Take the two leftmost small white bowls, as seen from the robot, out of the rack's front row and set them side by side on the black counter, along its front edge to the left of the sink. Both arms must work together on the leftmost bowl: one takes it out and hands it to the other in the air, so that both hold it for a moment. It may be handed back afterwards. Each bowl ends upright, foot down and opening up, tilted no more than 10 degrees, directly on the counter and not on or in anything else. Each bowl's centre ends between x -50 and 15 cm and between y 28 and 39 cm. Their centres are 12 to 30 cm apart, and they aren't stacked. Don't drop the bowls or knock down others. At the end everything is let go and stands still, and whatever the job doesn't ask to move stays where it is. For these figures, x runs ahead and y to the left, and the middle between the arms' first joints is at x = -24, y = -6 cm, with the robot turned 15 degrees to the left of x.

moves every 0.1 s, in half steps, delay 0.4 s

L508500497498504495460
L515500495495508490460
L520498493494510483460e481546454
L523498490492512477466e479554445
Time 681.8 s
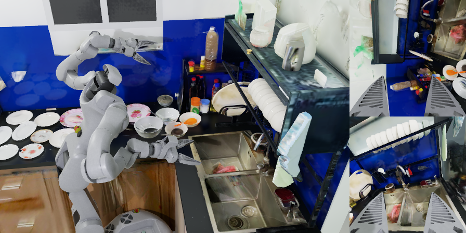C535 R530771561587535535525530408119e424707463 L473698697587537533466593485119e337722681

L520504493492512482476
L520500493494510483500
L522496493494508483500
L524496492493510484500
L524496492493510484500
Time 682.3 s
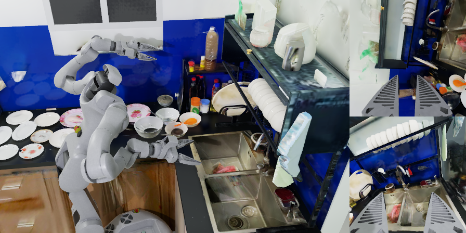C535 R530771561587535535525530408119e424707463 L478699695593528523476595482043e335730675

L514496497497506490500
L514496497497504492500
L523498492495506490500
L527498491494508487500e500504496
L525500490495508490500e501502498
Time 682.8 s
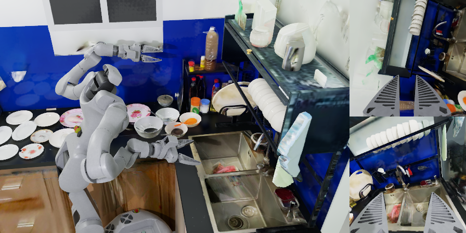C535 R530771561587535535525530408119e424707463 L484699693598517513486596477040e336739671

L524504492495506492500
L519500495497504492500
L519500495495506492500
L524500492493508491500
L526498493494508489500
